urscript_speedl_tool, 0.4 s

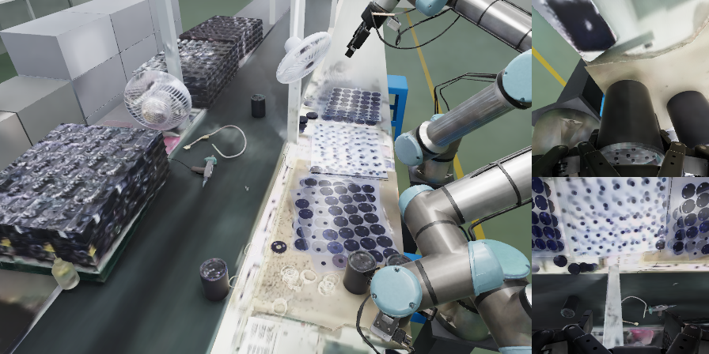R 286 399 1223, -47 88 11, -24 -1 -97, 88. L 316 713 463, 38 79 48, -78 0 62, 73. Camera 812, 0 61 79, 100 0 0

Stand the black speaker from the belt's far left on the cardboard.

speedl(in_tool([0.000, 0.000, 0.000, 0.00, 0.00, 0.00]), a=5) # right
rq_move(0) # right
speedl(in_tool([0.021, 0.000, 0.027, 0.00, 0.00, 0.00]), a=5) # left
rq_move(82) # left
